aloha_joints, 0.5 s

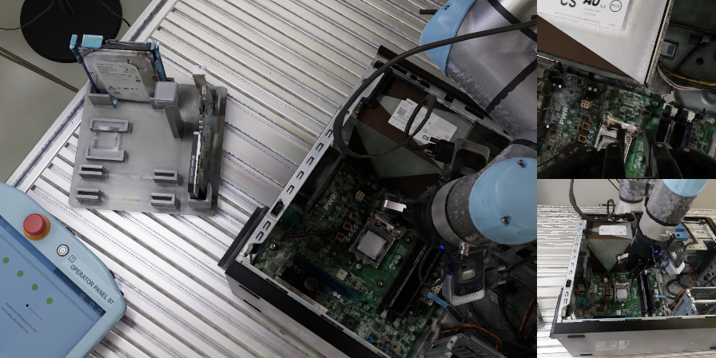R joints 72 -86 127 -130 -101 -31, 428 -52 71, -8 -18 -98, -23 96 -16, 23. Camera 710 -107 951, -26 -16 -95, -51 86 0
[1.263, -1.496, 2.215, -2.277, -1.761, -0.547, 0.26]

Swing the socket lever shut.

[1.210, -1.495, 2.191, -2.259, -1.663, -0.642, 0.26]
